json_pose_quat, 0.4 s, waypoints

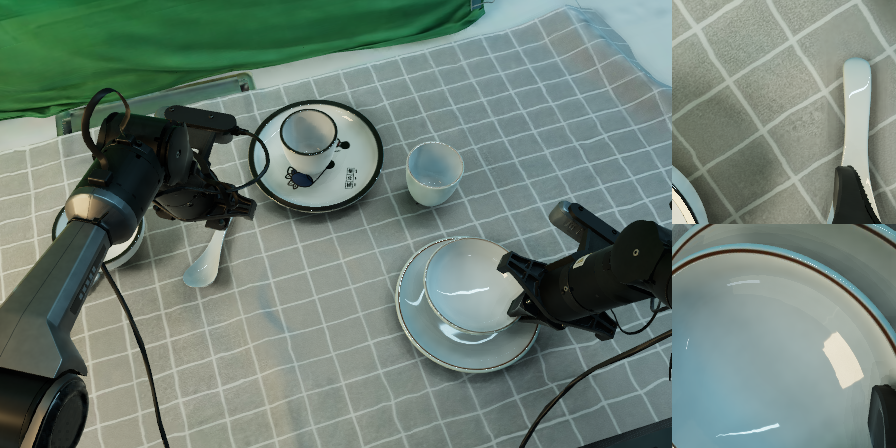R 227 -261 45, 23 25 -94, -65 -68 -34, 5. L 431 72 80, 21 -13 -97, -50 -87 1, 34. Camera 11 26 766, 47 -13 -88, -26 -97 0
{"right": {"position": [0.227, -0.261, 0.045], "rotation": [0.161, -0.914, 0.366, -0.062], "gripper": 0.005}, "left": {"position": [0.431, 0.072, 0.080], "rotation": [0.037, 0.958, -0.257, 0.121], "gripper": 0.034}}

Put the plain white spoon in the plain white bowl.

{"right": {"position": [0.224, -0.267, 0.059], "rotation": [0.159, -0.915, 0.365, -0.067], "gripper": 0.026}, "left": {"position": [0.439, 0.067, 0.056], "rotation": [0.037, 0.957, -0.261, 0.121]}}
